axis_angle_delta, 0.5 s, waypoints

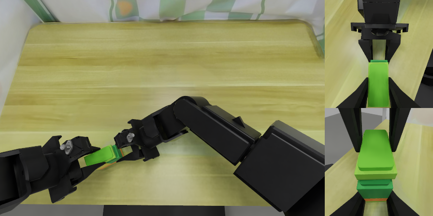R 317 123 24, -41 81 -42, 89 45 0, 31. L 303 153 90, 27 -52 -81, -89 -47 0, 31. Camera 290 3 473, 32 2 -95, 3 -100 -1

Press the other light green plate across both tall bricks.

right rotation: 0.41 0.88 0.24 0.1; gripper: 1.8
left position: 0.0 -0.4 -0.4; rotation: -0.88 0.07 -0.47 0.3; gripper: 1.8
